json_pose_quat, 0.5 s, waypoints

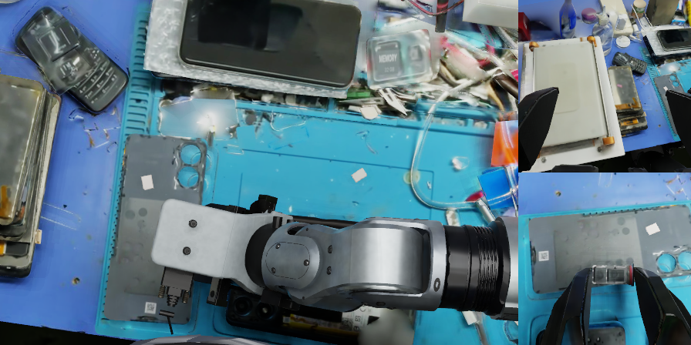R 165 43 36, 12 62 -78, 98 -21 -2, 30. L 150 288 272, 77 -27 -58, -32 -95 2, 82. Camera 147 -5 860, 9 -1 -100, 2 -100 1
{"right": {"position": [0.165, 0.043, 0.036], "rotation": [0.215, -0.736, -0.590, -0.254], "gripper": 0.030}, "left": {"position": [0.150, 0.288, 0.272], "rotation": [0.082, 0.878, -0.140, 0.451], "gripper": 0.082}}

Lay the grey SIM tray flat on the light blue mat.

{"right": {"position": [0.173, 0.037, 0.042], "rotation": [0.224, -0.713, -0.612, -0.258], "gripper": 0.026}}
